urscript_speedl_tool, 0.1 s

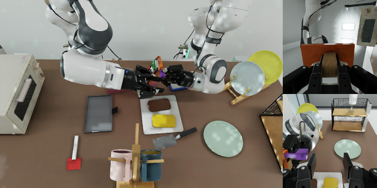R 84 569 462, 92 37 13, 12 4 -99, 49. L 92 633 583, -92 -38 -10, -38 93 -4, 25. Camera 894, 2 81 59, 100 -3 0

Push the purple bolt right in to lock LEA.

speedl(in_tool([0.002, -0.036, 0.006, 0.00, 0.00, 0.00]), a=5) # right
rq_move(110) # right
speedl(in_tool([-0.002, -0.002, 0.002, 0.00, 0.00, 0.00]), a=5) # left
rq_move(254) # left
